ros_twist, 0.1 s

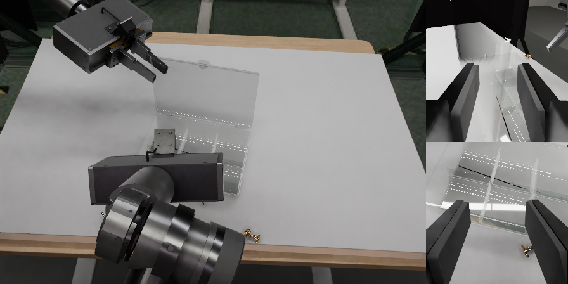R 516 16 102, 40 62 -68, 87 -48 8, 32. L 558 177 143, 41 -88 -25, -89 -44 8, 23. Camera 380 -334 585, 32 56 -76, 88 -48 2

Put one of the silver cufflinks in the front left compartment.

right_twist: {linear: {x: 0.000, y: 0.000, z: 0.000}, angular: {x: 0.00, y: 0.00, z: 0.00}}
right_gripper: {position: 0.032}
left_twist: {linear: {x: 0.000, y: 0.000, z: 0.000}, angular: {x: 0.00, y: 0.00, z: 0.00}}
left_gripper: {position: 0.022}
